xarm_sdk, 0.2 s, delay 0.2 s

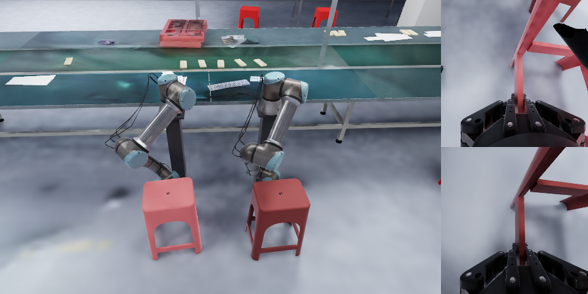R -326 -318 89, -16 -11 -98, -98 -8 17, 19. L -295 328 89, -13 -31 -94, -98 -12 17, 19. Camera -1540 59 1745, 77 -3 -64, -4 -100 0
right.set_servo_cartesian([-326.5, -317.8, 88.5, 170.0, -5.5, -84.5])
right.set_gripper_position(187)
left.set_servo_cartesian([-295.0, 328.1, 88.5, 169.7, -16.9, -79.8])
left.set_gripper_position(187)

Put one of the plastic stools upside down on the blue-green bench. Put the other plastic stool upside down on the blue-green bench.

right.set_servo_cartesian([-338.3, -328.1, 104.4, 168.5, -5.4, -82.0])
right.set_gripper_position(0)
left.set_servo_cartesian([-305.6, 339.9, 105.5, 167.4, -16.9, -81.7])
left.set_gripper_position(4)
